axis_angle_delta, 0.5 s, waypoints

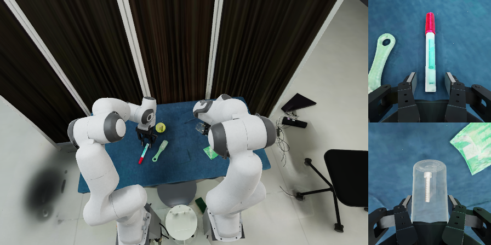R 478 -190 96, 3 30 -95, -99 13 1, 52. L 432 190 26, -47 18 -86, 35 94 1, 44. Camera -192 -34 1235, 54 -2 -84, -7 -100 -2

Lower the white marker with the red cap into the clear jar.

right position: 0.7 -2.3 -0.2; rotation: 0.72 -0.22 -0.66 26.4; gripper: 1.2
left position: 0.0 0.0 0.0; rotation: -0.73 -0.19 0.65 0.4; gripper: 4.4
